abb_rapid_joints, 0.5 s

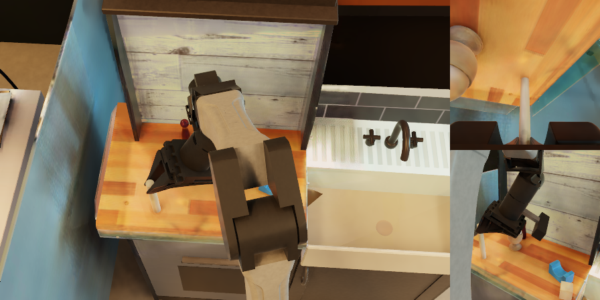R joints 16 113 78 -58 -30 85, 298 216 104, -18 47 -87, -94 -35 0, 12. Camera -128 63 1017, 48 3 -88, 5 -100 0
MoveAbsJ [16.5,113.2,78.2,-57.6,-29.8,85.3], vmax, fine, tool0;
g_MoveTo 12.1;

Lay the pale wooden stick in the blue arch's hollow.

MoveAbsJ [16.3,109.9,78.9,-58.5,-29.7,85.0], vmax, fine, tool0;
g_MoveTo 0.0;
